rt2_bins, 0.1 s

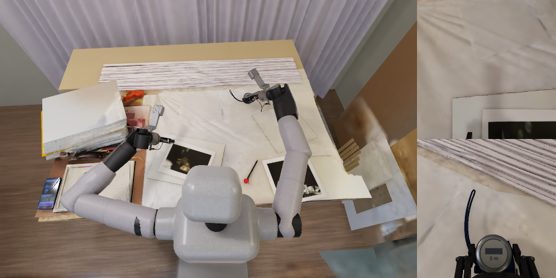R 737 -198 84, 56 35 -75, 53 -85 -1, 57. L 448 241 78, 45 -24 -86, -28 -95 12, 47. Camera -149 19 1083, 52 1 -86, 1 -100 -1

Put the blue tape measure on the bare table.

0 128 128 127 128 128 128 71 128 128 128 128 128 128 85
